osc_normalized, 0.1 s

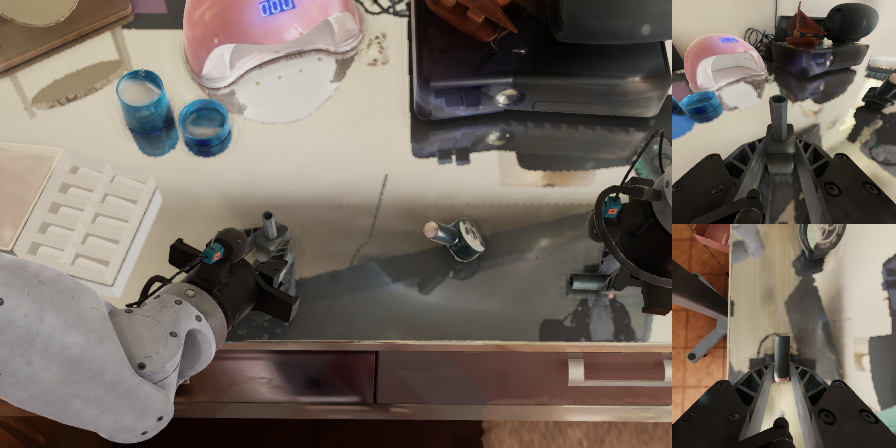R 406 -250 13, 1 26 -97, 100 -2 0, 16. L 446 99 21, 79 -40 -47, -45 -89 -1, 27. Camera 0 4 870, 48 3 -88, 2 -100 -2

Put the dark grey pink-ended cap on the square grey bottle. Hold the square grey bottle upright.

[-0.003, 0.022, 0.045, 0.010, -0.010, 0.035, 1.00, 0.007, -0.008, 0.069, -0.001, -0.003, -0.005, 1.00]
